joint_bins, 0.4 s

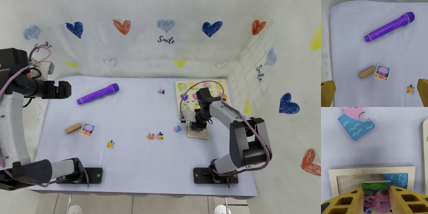R joints 12 88 47 -45 -12 -73, 243 -226 34, 3 22 -97, 100 -10 1, 28. L joints 12 76 97 -84 6 10, 268 352 308, 47 0 -89, 1 -100 1, 94. Camera -114 -46 907, 46 -1 -89, 0 -100 1

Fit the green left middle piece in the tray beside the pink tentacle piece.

128 128 128 128 128 128 61 128 128 128 128 128 128 255
